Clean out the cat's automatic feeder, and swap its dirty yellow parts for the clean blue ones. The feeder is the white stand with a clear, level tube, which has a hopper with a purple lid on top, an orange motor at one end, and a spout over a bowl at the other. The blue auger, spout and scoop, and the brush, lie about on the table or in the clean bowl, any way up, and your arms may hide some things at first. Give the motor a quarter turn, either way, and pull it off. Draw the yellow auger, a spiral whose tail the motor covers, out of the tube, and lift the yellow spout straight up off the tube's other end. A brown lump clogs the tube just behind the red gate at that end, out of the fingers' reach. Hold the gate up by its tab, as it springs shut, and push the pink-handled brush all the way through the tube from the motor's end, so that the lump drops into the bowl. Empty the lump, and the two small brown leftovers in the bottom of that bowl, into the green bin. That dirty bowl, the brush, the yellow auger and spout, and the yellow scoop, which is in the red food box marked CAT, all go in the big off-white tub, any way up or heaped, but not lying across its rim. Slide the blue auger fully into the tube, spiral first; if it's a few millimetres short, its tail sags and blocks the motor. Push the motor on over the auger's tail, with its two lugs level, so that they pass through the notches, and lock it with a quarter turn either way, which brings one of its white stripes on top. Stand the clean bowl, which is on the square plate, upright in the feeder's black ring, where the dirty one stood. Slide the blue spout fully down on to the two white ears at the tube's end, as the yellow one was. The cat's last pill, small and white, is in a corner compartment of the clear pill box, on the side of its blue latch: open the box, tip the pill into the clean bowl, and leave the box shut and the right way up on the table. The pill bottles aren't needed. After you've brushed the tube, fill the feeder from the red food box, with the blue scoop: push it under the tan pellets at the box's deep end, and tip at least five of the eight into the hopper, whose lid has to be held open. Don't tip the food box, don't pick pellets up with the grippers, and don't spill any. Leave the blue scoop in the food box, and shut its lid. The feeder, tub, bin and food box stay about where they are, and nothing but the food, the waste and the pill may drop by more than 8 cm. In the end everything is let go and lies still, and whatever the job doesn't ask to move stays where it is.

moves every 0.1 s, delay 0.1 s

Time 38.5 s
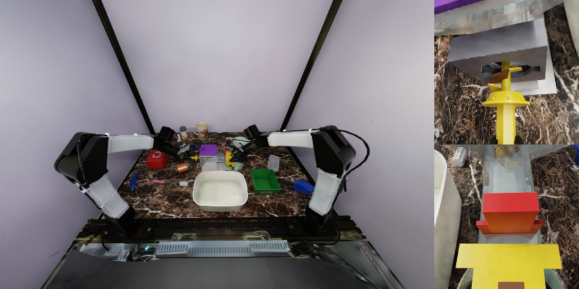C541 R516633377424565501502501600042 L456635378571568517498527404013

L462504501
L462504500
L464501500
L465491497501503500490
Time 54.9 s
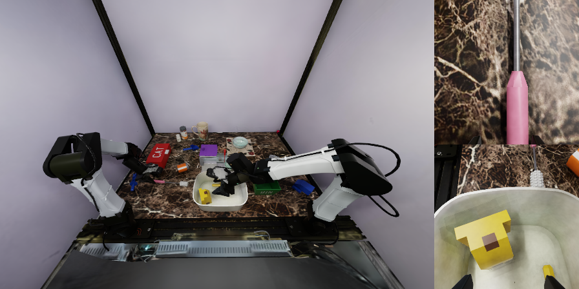C541 R494633332424564509512500599058 L406659356548588496489502401041

R515470527504532505492 L507501491496500497500
R516472528503532504500 L507501491496500497500
R518473529503532504494 L506501491497500498500
R519473529503533503495 L506501491497500498500
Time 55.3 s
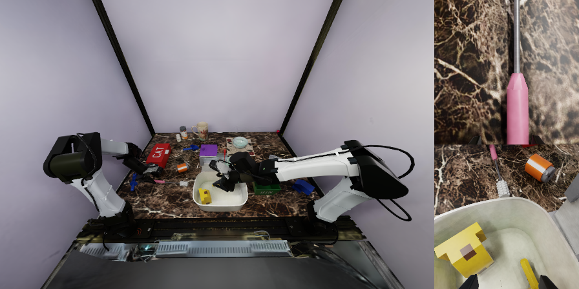C541 R496627338427561530538499593049 L407659356549587496489502401041

R519472529503533503493 L506501491497500498500
R518468530504533503500 L505500492497500498500
R516463531504533505494 L505500493497500498500
R517463532505533505500 L504500493497500498500
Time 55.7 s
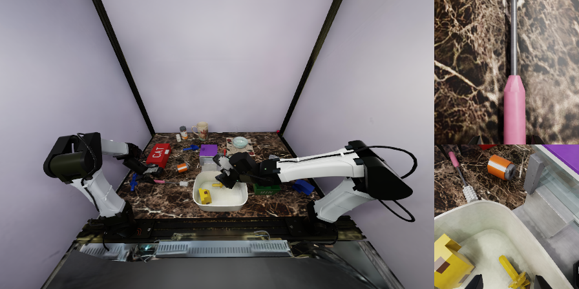C541 R500623344437560550561498579041 L407659356549587495489501401041

R518467531504533504494 L504500494498500498500
R519473530504533503500 L504500494498500498500
R518479530504533501500 L504500494497500498500
R518485528503533500500 L503500494
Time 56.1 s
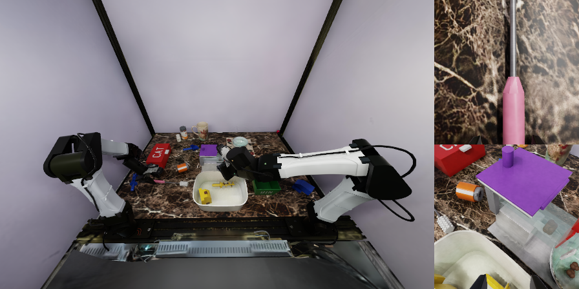C541 R502615352450556566580500560036 L407659355549587495489501401041

R519488527503533500500 L503500495
R519487526504533500500 L503500494
R518488519504525500500 L503500495
R517489517504524499500 L503500494
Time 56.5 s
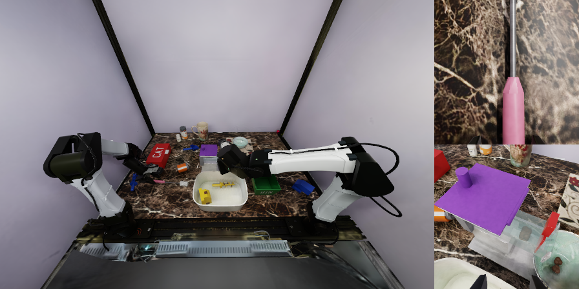C541 R503613359468555577593502538036 L407659355549587495489501401041

R518491515504523499500 L503500495
R515490515504522499500 L503500495
R515492514505521498500 L503500495
R516494513505520497500 L503500495
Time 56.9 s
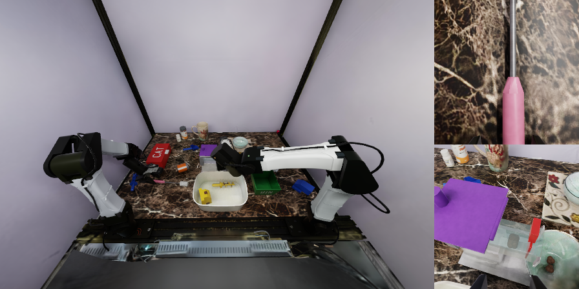C541 R504613362480554581598503522036 L407659355549587495489501401041

R516493513505521497500 L503500495
R515492511505517497500 L503499495
R515492509505515497500 L503499495
R516492508505514497500 L502499495
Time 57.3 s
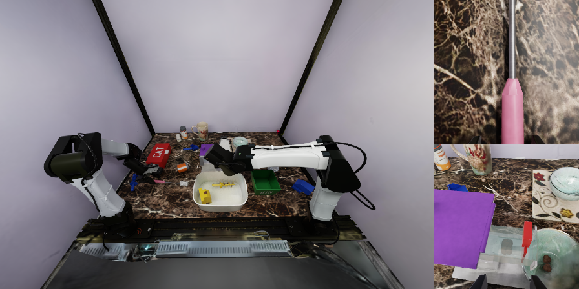C541 R505615364492554584600503508036 L408659355550586495489500401041

R514490507505511497500 L501499496
R513490506505509497500 L501500497
R513490505505506496500 L501500497
R512488504505505496500 L501500497
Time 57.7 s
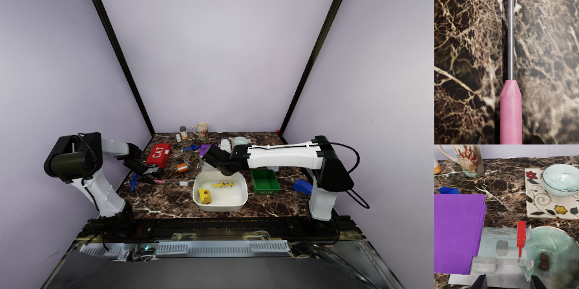C541 R505615365495554584600504503036 L408659355550586494489500401041

R511488505505504496500 L501500497
R510488504505504495500 L501500497
R510488504505504495500 L501500497
R510488504505504496500 L501500497
R510488505505504496500 L501500498
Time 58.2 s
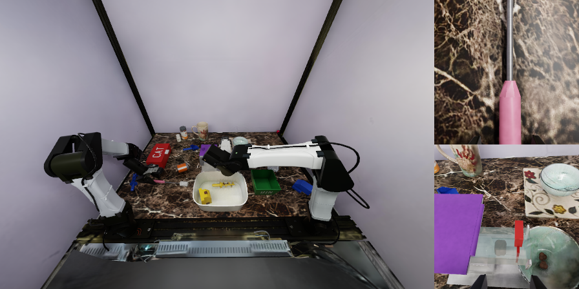C541 R505615364496554584600504503036 L408659355551586494489499401041

R509488505505504496500
R509488504505504496500
R509488504505504496500
R509488504505504496500
R509488505505504496500
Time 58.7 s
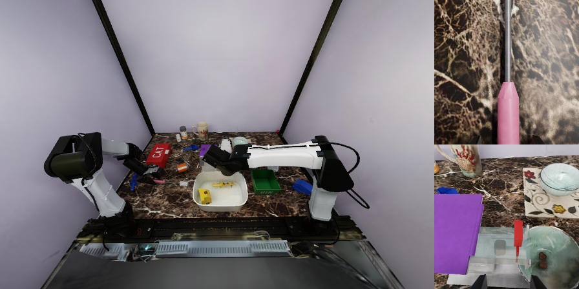C541 R506615364496554584600504502036 L408659354551586493489499401041

R509488505505504496500
R508489504505503496500
R508492503504503496500
R507493503504503496500
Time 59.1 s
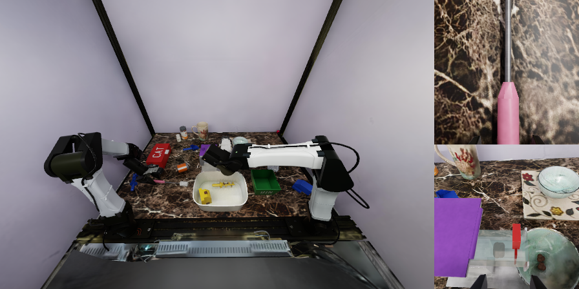C541 R506614365497553584600504502036 L408659354551586493489499401041

R507493503504503496500
R507493503504502497500
R506492503504502497500
R506492503504502497500
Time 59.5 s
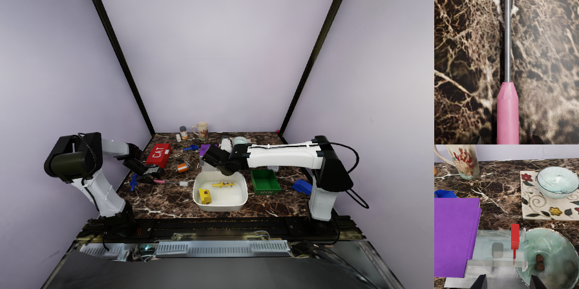C541 R506614365497553585600503501036 L408659354551586493489499401041

R506492503504502497500
R506492503504502497500
R506492504504502497500
R506493503503502498500
R505494502502501498500
R503495501
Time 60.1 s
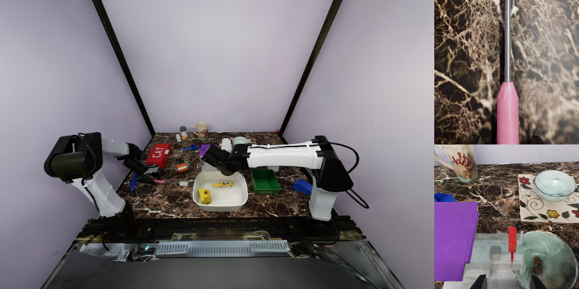C541 R507613365499551586600502500036 L408659354551586493489499401041

R503495501
R503495501
R503496501
R503495501
R503496501
R503495501
R503495501
R503495501
R503495501
R503495501 L500500500501500500460
R503496501 L500500500501500500460
R502496501 L500500500501500500476
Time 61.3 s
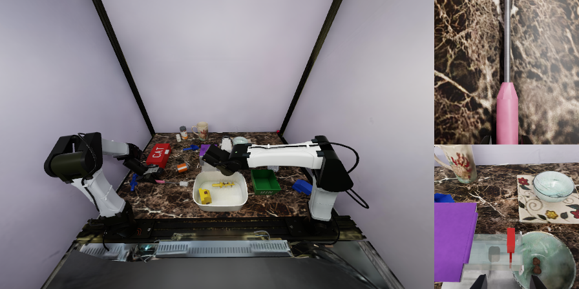C541 R507613365500551586600501500036 L408659354551586493489499401015

R501497500 L499499501501500501486
R501497500 L499499501501500501486
R501497500 L499499501501500501486
R501498500
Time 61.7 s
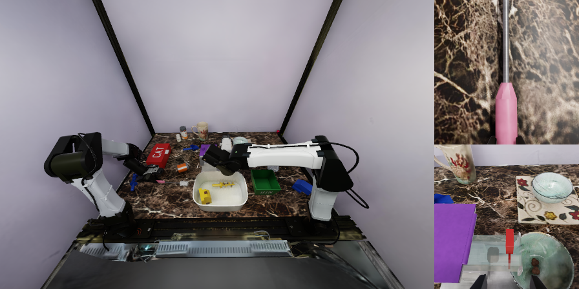C541 R507613365500551586600500500036 L409659354551586493489498401015

R501498500
R501498500
R501498500
R501498500
R501498500
R500498500
R500498500 L499499502
R500498500 L499500502
R501498500 L499500502
R500498500 L498500502
R500498500 L498499502
R501498500 L498499503
R501503508 L498490503
R501507517501501501500 L498480503
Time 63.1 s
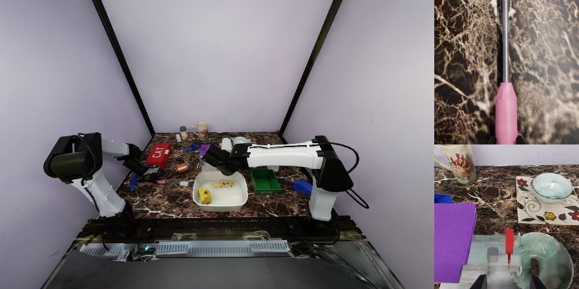C541 R508613365500551586600500500036 L409659353551586493489498401015

R501510523 L498466508501499501490
R501515526 L498455514
R500520522 L498452519500498500490
R498523517 L500454521499497500490
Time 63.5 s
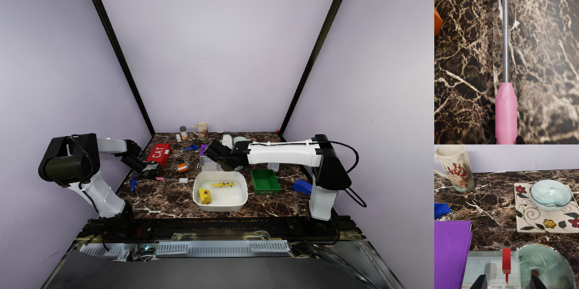C541 R509611372501548588600502497036 L408649357550587496490502401015

R496525514 L502457520497497500490
R495526513497498499500 L503458522497497500490
R495527512497498499500 L506463528497497499490
R496528512496498499500 L508471532495496499490
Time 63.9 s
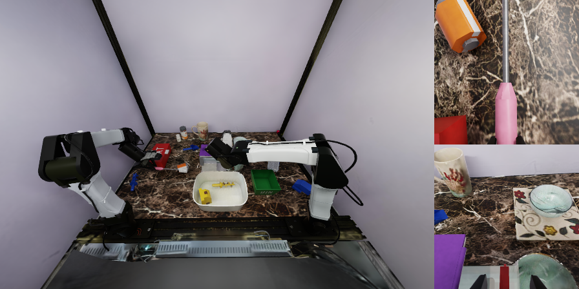C541 R509613377502547588600501497036 L409635367549587500492504400015

R496528510496498500500 L509480533494496499490
R496526507496497500500 L516489529494496499490
R495524504496497500500 L519496524496496499490
R495522501496497500500 L521501519496496499490
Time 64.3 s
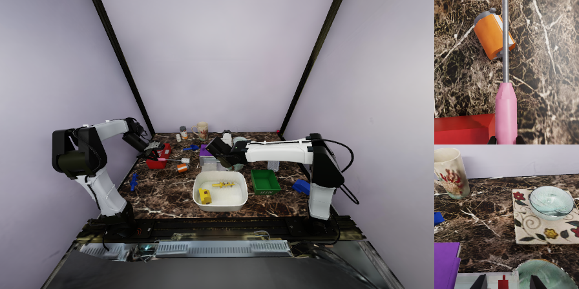C541 R509614379503546589600501497036 L413632374549587498493501400015

R495521501496497500500 L516502516498496499490
R495521501495497500500 L513501516500496499490
R495521500495498500500 L512500515502497498490
R496522500495498500500 L512500515502498498490
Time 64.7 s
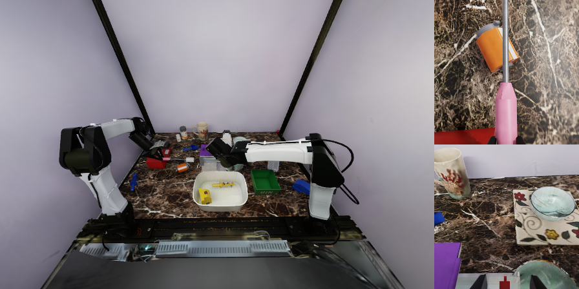C541 R509614379502546589600501497036 L417632375548587495496497400015

R496521500495498500500 L511500514503498498490
R496520500496498500500 L511500513502499498490
R496520500496498500500 L510500512503499498490
R496520500496498500500 L511501511502499498490
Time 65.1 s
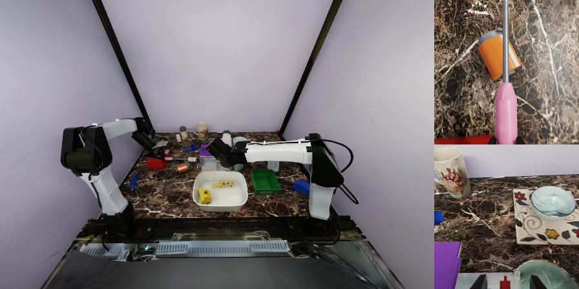C541 R509615379502546589600501497036 L420633375548587495496496400015

R496520500496498500500 L510501511503499498490
R496520500496498500500 L507501511502499498490
R497519500496498500500 L505501510502499498490
R498515500496499500500 L503501509
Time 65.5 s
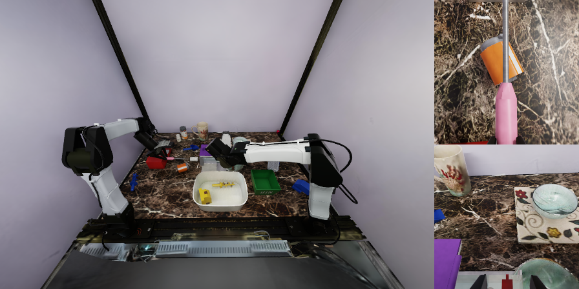C541 R508619379502549587600500498036 L422633376548588495497497400015

R499507501 L502501509
L502501509
L502501509
L502501509
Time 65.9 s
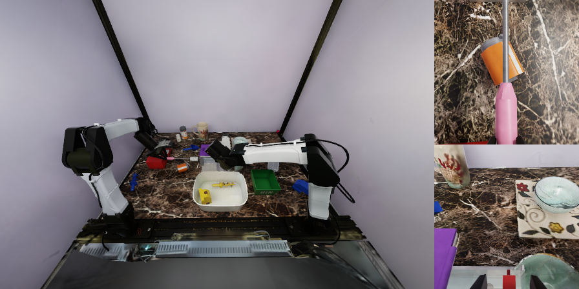C541 R508620379501550587600499499036 L422633376548588495497496400015

L502501509
R500498501 L502501508
R500498500 L502500507
R500498500 L502498505
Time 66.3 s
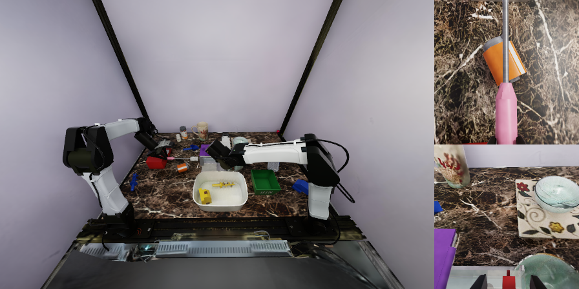C541 R508620379501550586600499499036 L422634377548587496497497400015

R499497500 L502497504
R499497500 L502497504
R499497500 L502497504
R500497500 L502497504
R500497500 L502497504
R500498500 L502497504
R500497500 L502497503
R500498500 L502497504
R499497500 L502497503
R500497500 L502496505
R500497500 L503494506502500498490
R500498500 L503495506502500498490
R500498500 L503494506502500498490
R500497500 L502496504
R500497500 L501497503501500499490
R500497500 L501497503
R500497500 L501497503
R500497500 L501497503
R500497500 L501497503
R500498500 L501497503
R499497500 L501497503
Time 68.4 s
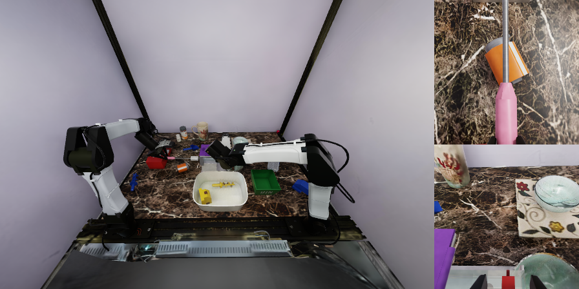C541 R508620379501550586600500499036 L423633378549587497497498400016

R499497500 L501497502
R499497500 L501498501
R499497500
R499497500
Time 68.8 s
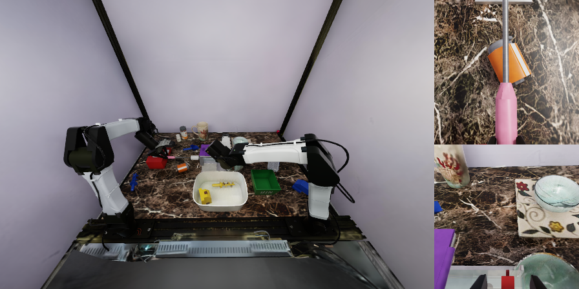C541 R508620379501550586600500499036 L423633378549587497497499400016

R499498500
R499497500
R499497500
R499497500501499501464 L503500500
R499497500501499501464 L505501500
R499497500501499501480 L508501500
R500497500501500501492 L509501500
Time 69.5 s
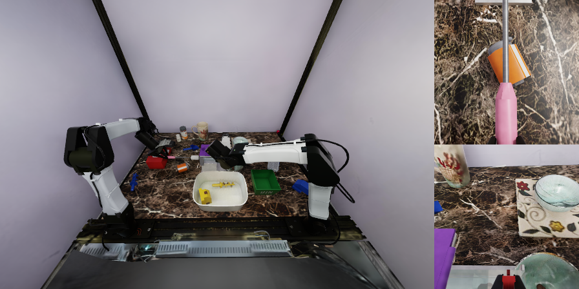C541 R508620379501551586600500499009 L424633378550587497497498400016

R499497500501500501492 L510502500
R499497500501500501492 L509502500
R499497500 L509503500
R500497500 L508503499
